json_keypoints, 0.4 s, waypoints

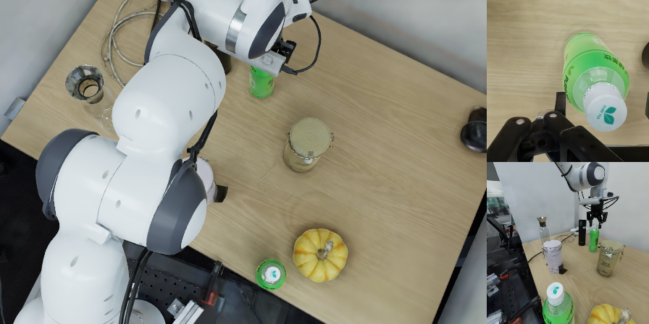R 680 -57 189, 0 0 -100, 12 99 0, 69. Camera 181 -193 1230, 23 8 -97, 35 -94 0
{"arm": {"points": [680.1, -56.2, 308.6, 675.2, -100.7, 188.8, 685.7, -12.6, 188.5]}}

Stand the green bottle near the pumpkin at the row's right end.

{"arm": {"points": [664.4, -64.1, 365.8, 659.0, -108.3, 245.8, 669.0, -20.2, 245.7]}}
